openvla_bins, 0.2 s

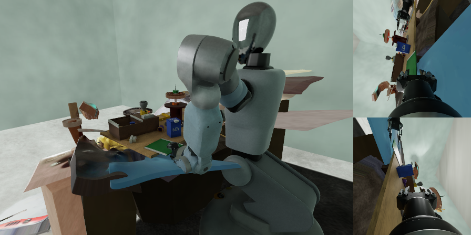R 91 -9 1217, -99 2 -11, 0 -99 -12, 47. L -35 162 939, -36 7 93, 33 94 5, 46. Camera 1052, -1 -96 -29

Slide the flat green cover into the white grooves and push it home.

128 128 128 128 128 128 115 127 129 131 128 128 128 111
